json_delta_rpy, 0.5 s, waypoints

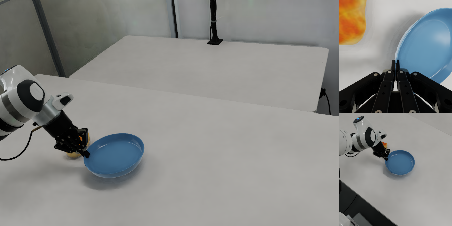R 503 99 57, 18 -36 -92, 42 -81 40, 3. Camera -13 -629 731, 68 49 -55, 51 -85 -12

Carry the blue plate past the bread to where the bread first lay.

{"arm": {"position": {"x": -154.4, "y": 75.4, "z": 3.5}, "rotation": {"roll": -0.7, "pitch": -0.6, "yaw": -18.8}, "grip": 0.00}}
